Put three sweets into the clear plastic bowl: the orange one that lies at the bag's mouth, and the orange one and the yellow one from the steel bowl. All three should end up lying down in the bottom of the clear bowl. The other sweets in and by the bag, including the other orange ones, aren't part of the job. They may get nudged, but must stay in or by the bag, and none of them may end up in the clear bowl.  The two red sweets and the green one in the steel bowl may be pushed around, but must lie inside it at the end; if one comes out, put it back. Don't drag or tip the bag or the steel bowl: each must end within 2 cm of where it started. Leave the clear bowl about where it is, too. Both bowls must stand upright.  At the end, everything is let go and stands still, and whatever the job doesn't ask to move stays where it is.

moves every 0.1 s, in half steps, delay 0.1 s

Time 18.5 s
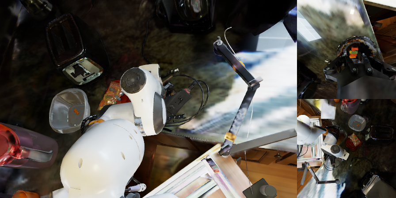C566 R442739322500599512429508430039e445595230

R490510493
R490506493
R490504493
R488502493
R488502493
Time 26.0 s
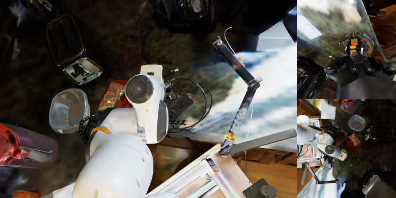C566 R441731324492597523423508437034e451596220

R491500504508496506500
R492500503506496506500
R492502503506496506500
R492502503506496506500
R493502501505496503500
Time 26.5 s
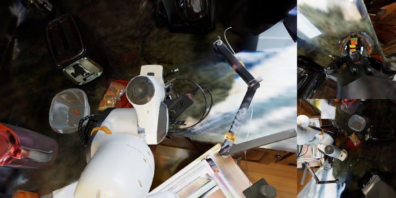C566 R440731324490596524423508437034e451596220

hold
hold
hold
hold
hold
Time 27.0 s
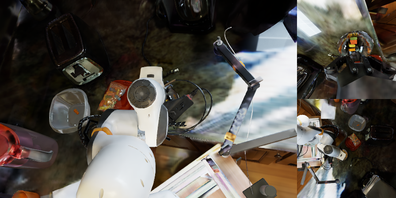C566 R439731324488596526424508436034e452596220

hold
R504514500
R507524499
R508530497
R510534498
R509534500
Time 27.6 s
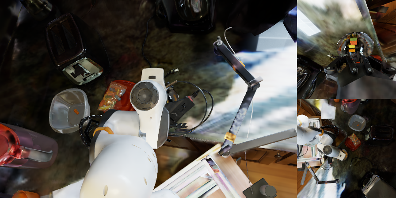C566 R440733324487595527424508436034e453596221

R508532502
R507528504
R507524504
R507520504
R507520504
